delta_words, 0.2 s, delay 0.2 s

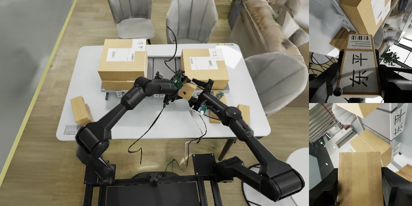R 166 649 451, -57 24 79, -37 78 -51, 60. L 126 614 425, 75 57 34, 37 -78 50, 60. Camera 954, -1 87 50, 100 1 0

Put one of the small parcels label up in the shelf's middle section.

R right 9 up 4 near 10 tipaway 1 open 24 L right 4 up 1 near 5 cw 1 tipright 1 close 11
